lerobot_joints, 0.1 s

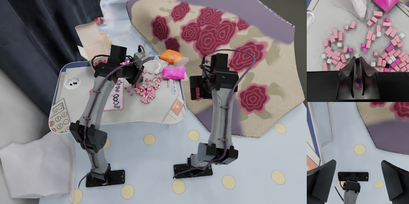R joints -12 86 110 -88 -6 -9, 274 -276 27, 45 1 -89, -2 -100 -2, 87. L joints -21 109 123 -61 28 26, 412 2 19, 39 -66 -65, -85 -53 2, 8. Camera -116 -25 702, 49 -3 -87, -9 -100 -2
{"right_j1.pos": -12.0, "right_j2.pos": 85.9, "right_j3.pos": 109.7, "right_j4.pos": -87.6, "right_j5.pos": -6.1, "right_j6.pos": -9.2, "right_grip.pos": 100, "left_j1.pos": -20.9, "left_j2.pos": 109.2, "left_j3.pos": 122.8, "left_j4.pos": -60.6, "left_j5.pos": 28.1, "left_j6.pos": 25.8, "left_grip.pos": 9}

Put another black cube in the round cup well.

{"right_j1.pos": -12.0, "right_j2.pos": 85.9, "right_j3.pos": 109.7, "right_j4.pos": -87.6, "right_j5.pos": -6.1, "right_j6.pos": -9.2, "right_grip.pos": 100, "left_j1.pos": -21.0, "left_j2.pos": 109.0, "left_j3.pos": 128.2, "left_j4.pos": -61.0, "left_j5.pos": 28.0, "left_j6.pos": 25.7, "left_grip.pos": 4}
